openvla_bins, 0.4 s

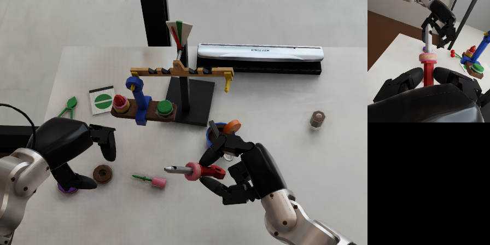R 33 77 661, -95 9 29, -3 -98 20, 14, tips -12 67 124, -12 90 121, -48 37 56. L -137 76 694, 54 60 59, 53 -79 32, 38, tips 24 61 123, 27 108 128, 51 42 48. Camera 708, -4 -50 -87

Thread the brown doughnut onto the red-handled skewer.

128 128 128 128 128 128 0 128 128 128 128 128 128 128 128 128 124 134 138 121 119 130 121 128 128 128 128 128 128 128 128 128
